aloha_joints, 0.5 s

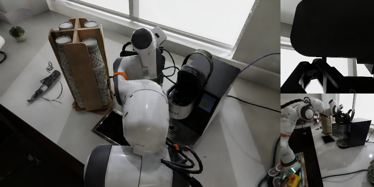R joints 7 36 15 -71 -21 155 15, 862 268 323, 73 19 -66, -26 97 -1, 66. Camera 139 -6 866, 61 27 -75, 41 -91 0
[0.119, 0.631, 0.258, -1.232, -0.373, 2.701, 0.256, 0.74]

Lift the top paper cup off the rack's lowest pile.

[0.073, 0.495, 0.283, -1.440, -0.334, 2.707, 0.246, 0.75]
